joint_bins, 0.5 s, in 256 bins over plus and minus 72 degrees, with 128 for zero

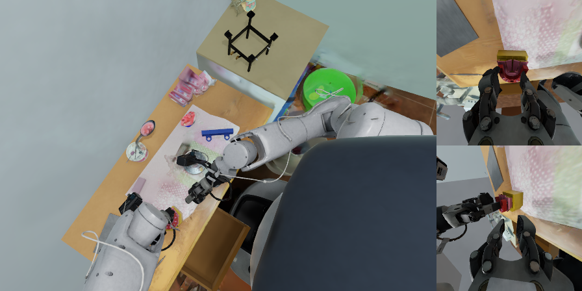R joints -81 -54 49 -119 17 36 18, 316 25 182, 38 76 -53, -24 -48 -85, 25. L joints -28 -71 48 -103 -59 35 -30, 358 121 180, 1 1 -100, -24 -97 -1, 39. Camera 228 -7 972, 10 -22 -97, -90 -43 0

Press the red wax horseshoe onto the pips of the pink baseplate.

128 128 128 128 128 128 128 55 130 127 128 129 129 126 129 95
